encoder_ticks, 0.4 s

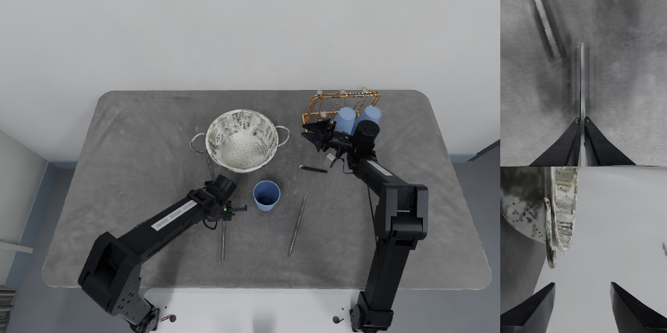R joints -3 129 85 38 -69 -101, 546 -168 151, 39 92 -6, -2 8 100, 43. L joints -34 103 66 -40 -2 -36, 302 100 21, 17 -11 -98, 2 -99 12, 3. Camera 65 6 870, 44 1 -90, 0 -100 -1
2015,3518,3020,2478,1258,904,43,1666,3219,2797,1597,2030,1644,3

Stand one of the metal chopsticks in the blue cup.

2015,3518,3020,2478,1258,904,42,1606,3089,2859,1558,1946,1663,0
